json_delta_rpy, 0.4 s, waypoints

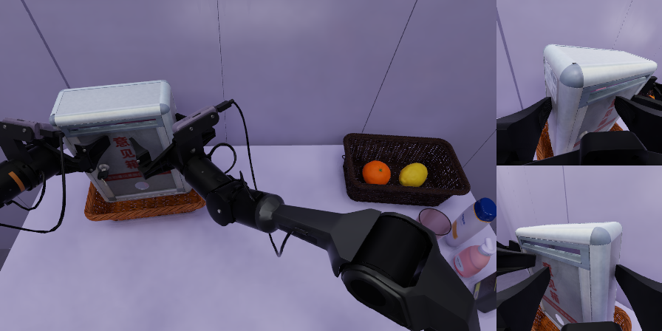R 441 175 272, 73 69 -1, 69 -73 -2, 100. L 421 319 272, 89 -39 -25, -36 -92 18, 100. Camera -1 1 709, 63 -1 -78, 0 -100 1

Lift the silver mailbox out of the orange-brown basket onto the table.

{"right": {"position": {"x": -33.4, "y": 22.6, "z": 94.6}, "rotation": {"roll": 0.9, "pitch": -4.0, "yaw": 3.9}}, "left": {"position": {"x": -14.4, "y": -40.7, "z": 94.4}, "rotation": {"roll": 0.1, "pitch": -4.4, "yaw": -8.0}}}
